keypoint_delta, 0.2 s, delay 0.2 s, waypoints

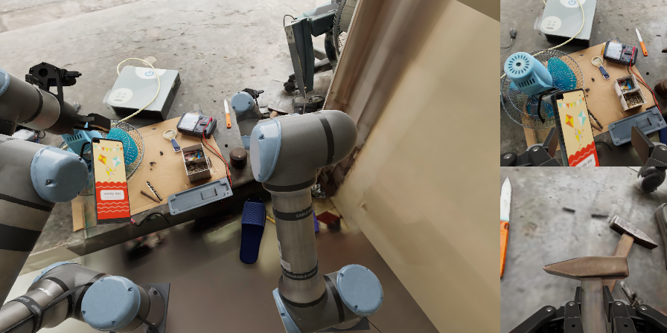R 28 874 840, 19 84 51, 97 -24 3, 29. L -414 516 469, -2 88 48, 100 0 4, 87. Camera 938, 0 82 57, 100 0 0

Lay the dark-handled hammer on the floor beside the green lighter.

R498503482524493501469506501
